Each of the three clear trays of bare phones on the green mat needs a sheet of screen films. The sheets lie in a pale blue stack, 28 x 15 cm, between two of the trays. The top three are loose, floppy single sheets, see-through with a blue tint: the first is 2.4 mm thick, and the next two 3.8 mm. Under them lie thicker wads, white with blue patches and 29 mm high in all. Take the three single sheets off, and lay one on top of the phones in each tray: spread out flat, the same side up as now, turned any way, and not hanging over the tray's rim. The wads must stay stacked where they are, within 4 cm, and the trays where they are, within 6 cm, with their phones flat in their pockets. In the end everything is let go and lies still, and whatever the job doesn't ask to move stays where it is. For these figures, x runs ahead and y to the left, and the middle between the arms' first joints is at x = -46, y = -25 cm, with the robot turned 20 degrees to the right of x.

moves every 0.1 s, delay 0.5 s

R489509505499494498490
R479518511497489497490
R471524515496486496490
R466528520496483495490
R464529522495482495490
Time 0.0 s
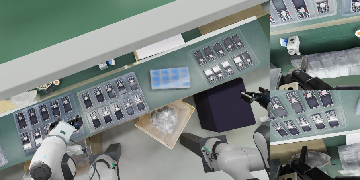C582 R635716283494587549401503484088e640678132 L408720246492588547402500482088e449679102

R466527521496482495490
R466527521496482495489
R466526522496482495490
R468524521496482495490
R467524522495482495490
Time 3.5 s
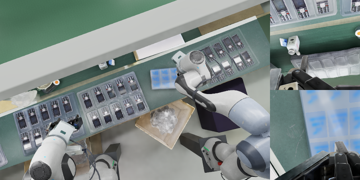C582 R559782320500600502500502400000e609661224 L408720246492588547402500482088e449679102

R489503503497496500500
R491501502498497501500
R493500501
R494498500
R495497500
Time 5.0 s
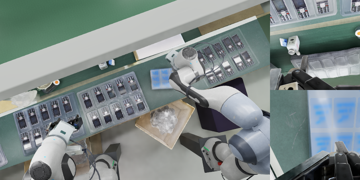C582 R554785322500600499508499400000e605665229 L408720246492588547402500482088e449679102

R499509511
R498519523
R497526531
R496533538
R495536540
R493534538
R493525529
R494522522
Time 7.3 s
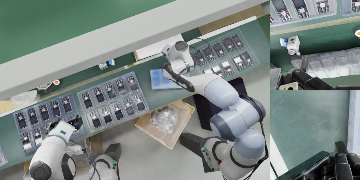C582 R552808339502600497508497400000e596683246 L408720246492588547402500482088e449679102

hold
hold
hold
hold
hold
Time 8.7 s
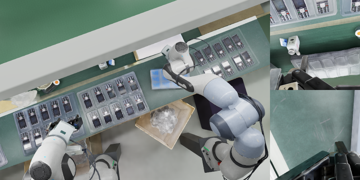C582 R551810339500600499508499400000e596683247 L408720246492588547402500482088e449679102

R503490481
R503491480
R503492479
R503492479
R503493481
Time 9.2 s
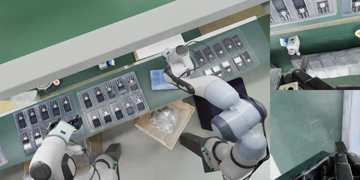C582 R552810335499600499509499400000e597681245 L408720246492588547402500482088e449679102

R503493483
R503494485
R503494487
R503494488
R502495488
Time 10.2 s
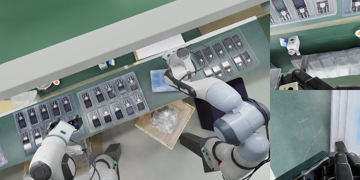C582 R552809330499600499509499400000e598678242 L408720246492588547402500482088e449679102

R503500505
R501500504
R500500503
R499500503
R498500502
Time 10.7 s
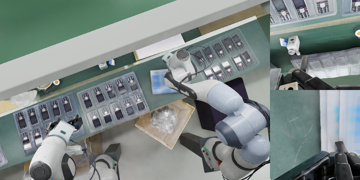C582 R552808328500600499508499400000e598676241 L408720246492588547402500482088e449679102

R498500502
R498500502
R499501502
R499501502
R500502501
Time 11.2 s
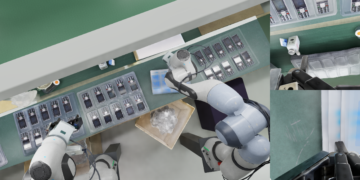C582 R553808328500600499508499400000e598676241 L408720246492588547402500482088e449679102

R500502501
R500503501
R494502498
R488501495
R483501491
R479501489
R479501489
R481501490
R485501492
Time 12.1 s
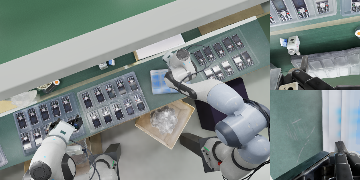C582 R552807328501600499508499400000e598676240 L408720246492588547402500482088e449679102

R488502493
R489502494
R489502494
R491502495
R490502494
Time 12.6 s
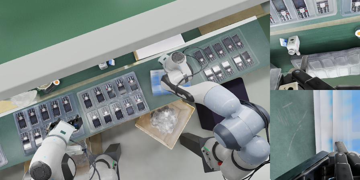C582 R545807324501600499508499400000e596676239 L408720246492588547402500482088e449679102

R490502494
R491502495
R493502496
R495502497
R496502498
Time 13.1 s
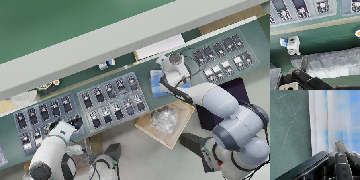C582 R543807322501600499508499400000e595676238 L408720246492588547402500482088e449679102

R496502498
R497502499
R498502499
hold
hold
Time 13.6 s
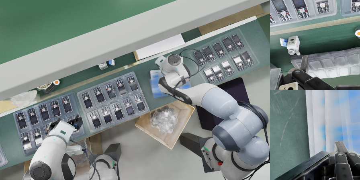C582 R541807322501600499508499400000e594676238 L408720246492588547402500482088e449679102

hold
hold
hold
hold
hold
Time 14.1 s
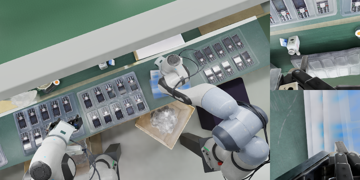C582 R540807321501600499508499400000e594676238 L408720246492588547402500482088e449679102

hold
R510496507
R519492514
R531490519
R539487522
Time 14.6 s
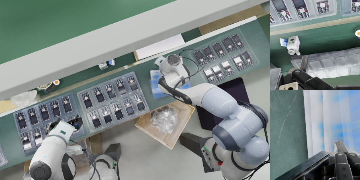C582 R540807321500600499508499400000e595676239 L408720246492588547402500482088e449679102

R538486518
R539488514499496500500
R537489509499496500500
R533490505499496500500
R528490501499497500500
R523492497499497500500
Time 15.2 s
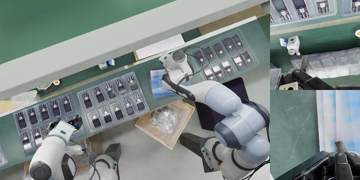C582 R550807328501600500505500400000e598676241 L408720246492588547402500482088e449679102

R520494494499497500500
R517496492499496500500
R516496491500496500500
R514496492500497500500
R513497492500497501500
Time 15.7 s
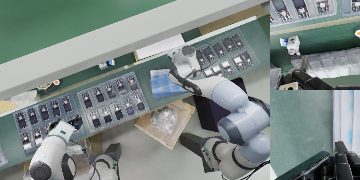C582 R562807334501600499505499400000e602676243 L408720246492588547402500482088e449679102

R512498493501497501500
R510497493501497501500
R507497493501497501500
R505496493501497501500
R504495494501497501500
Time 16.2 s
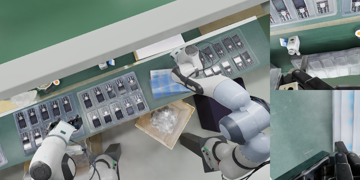C582 R566808333502600498506498400000e603676244 L408720246492588547402500482088e449679102

R504495494501497501500
R504495494501497501500
R504495494501497501500
R504495494501497501500
R504495493
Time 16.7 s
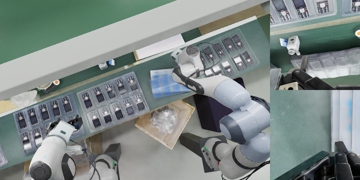C582 R567809333502600498506497400000e604676244 L408720246492588547402500482088e449679102

R504495494
R502495495
R499496498
R496497499
R496499500
R497501501
R498502501
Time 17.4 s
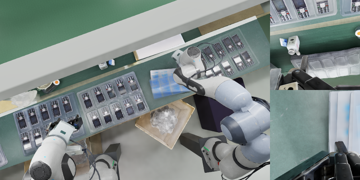C582 R569809332502600498509498400000e604675243 L408720246492588547402500482088e449679102

R500502502
R500502502
R500502502
R500502502
R499502502
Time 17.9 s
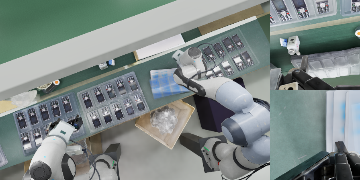C582 R568808331501600498508498400000e604674242 L408720246492588547402500482088e449679102

R499502502
R499502502
R499502502
R499502502
R494502500
R489502497
R483501495
R479501493
R477500492
R477500492
R482501493
R484501494500503500500
R486501495500503500500
R487501495500503500500
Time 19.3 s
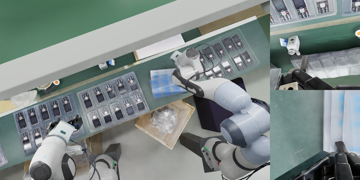C582 R564808329501600498511498401000e603674241 L408720246492588547402500482088e449679102

R487501495500503500500
R487501495500503500500
R487501494500503500500
R488501494500503499500
R491501496500503499500
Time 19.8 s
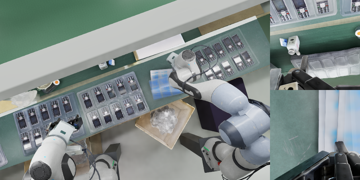C582 R559808327501600499511499401000e601674240 L408720246492588547402500482088e449679102

R493501497500503499500
R496501499500503499500
R497501499500503499500
R497501499500503499500
R497501499500503499500
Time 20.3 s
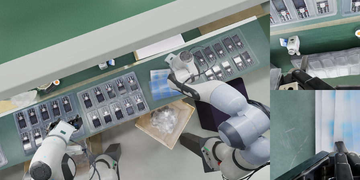C582 R556808325500600499511499401000e600674240 L408720246492588547402500482088e449679102

R497501500
R499501500
hold
hold
hold
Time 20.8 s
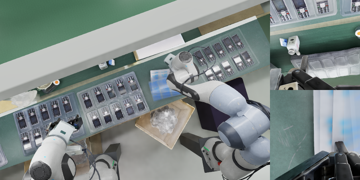C582 R555808325500600498510498400000e600674240 L408720246492588547402500482088e449679102

hold
hold
hold
hold
hold
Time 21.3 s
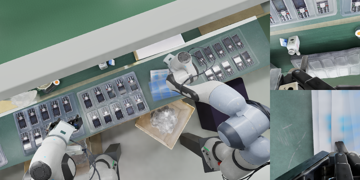C582 R555808325501600499509499400000e600674240 L408720246492588547402500482088e449679102

hold
hold
hold
hold
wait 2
R499494501
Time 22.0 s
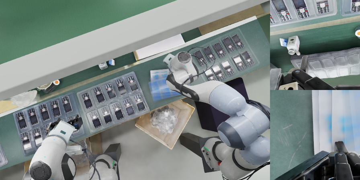C582 R555808325501600499509499400000e600674240 L408720246492588547402500482088e449679102

R497488502
R492478496500496500514
R487469489500492501514
R481472478500490501526
R479476470500489501514
R483482471501490501512
R488492472501491501508
R492498475501492501507
R494501479501492501507
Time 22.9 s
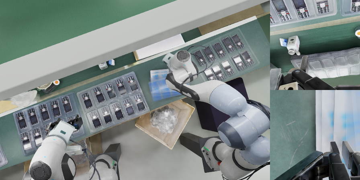C582 R552805325502600498513498401015e600673239 L408720246492588547402500482088e449679102

R495500484501494502500
R496500488502495502500
R497501492502496502500
R498503493502496502500
R498505494502497502500
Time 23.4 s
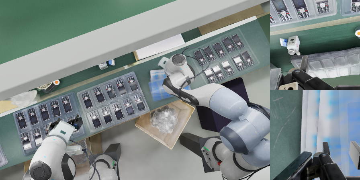C582 R547804318503600497521497402034e600672237 L408720246492588547402500482088e449679102

R497506495502497502500
R496506496502497502500
R496504496502497501500
R496502496502497501500
R496502496502497501500
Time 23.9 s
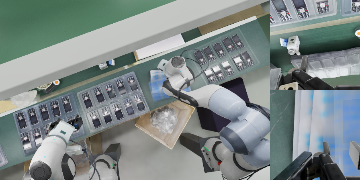C582 R547806316502600497522497403034e600672237 L408720246492588547402500482088e449679102

R496502496502497502500
R496502496502497502500
R497502496
R497501496
R497501496
R497501496
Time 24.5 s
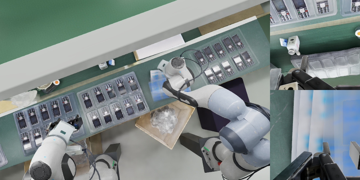C582 R547807316502600498523497403034e599672237 L408720246492588547402500482088e449679102

R497500496
R497500496
R497500496
R497500496
R498497498
R499494499
R499493497
R498491495
R499491495
R499491494
R499492494
R499494494
R500496494
R500498494
R500499494
R500501494
R500501494
R500501494
R500501494
